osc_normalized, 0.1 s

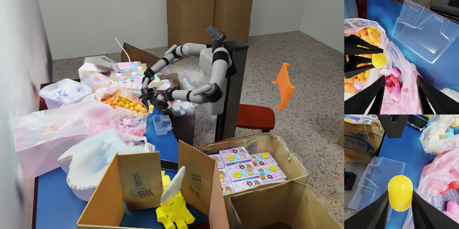R 378 -132 162, -6 75 -66, 100 8 0, 31. L 357 -43 205, 9 -50 -86, -25 83 -51, 48. Camera 856 1552 1296, -29 -77 -56, -94 35 0

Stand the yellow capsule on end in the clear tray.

[-0.009, 0.023, 0.019, 0.024, 0.003, -0.002, 0.43, -0.012, -0.010, 0.020, -0.023, -0.017, -0.060, -0.06]
